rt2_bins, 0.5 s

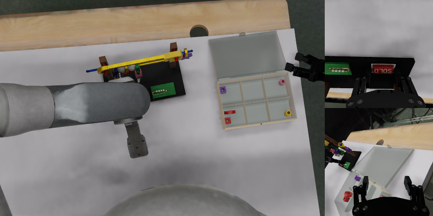R 429 -349 81, 51 79 -32, 49 -58 -65, 68. L 387 75 49, 25 1 -97, -13 99 -2, 45. Camera 133 11 1190, 19 -2 -98, -8 -100 0

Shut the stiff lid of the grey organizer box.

0 128 128 128 128 128 128 3 119 122 153 122 134 135 190
